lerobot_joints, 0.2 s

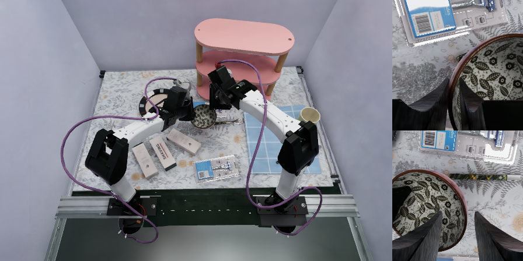R joints 37 104 97 -47 11 31, 373 -46 183, 59 19 -79, 10 -98 -16, 32. L joints -32 95 65 -9 0 -24, 379 51 120, 66 -41 -63, -27 -91 31, 9. Camera -185 18 943, 50 2 -87, 0 -100 -2
{"right_j1.pos": 36.6, "right_j2.pos": 103.9, "right_j3.pos": 96.9, "right_j4.pos": -46.8, "right_j5.pos": 10.5, "right_j6.pos": 30.5, "right_grip.pos": 35, "left_j1.pos": -31.8, "left_j2.pos": 95.4, "left_j3.pos": 65.2, "left_j4.pos": -9.1, "left_j5.pos": 0.4, "left_j6.pos": -23.5, "left_grip.pos": 10}

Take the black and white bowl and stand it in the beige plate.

{"right_j1.pos": 34.2, "right_j2.pos": 97.2, "right_j3.pos": 93.4, "right_j4.pos": -55.5, "right_j5.pos": 13.5, "right_j6.pos": 37.8, "right_grip.pos": 35, "left_j1.pos": -23.6, "left_j2.pos": 97.3, "left_j3.pos": 69.0, "left_j4.pos": -13.6, "left_j5.pos": 5.2, "left_j6.pos": -16.3, "left_grip.pos": 0}
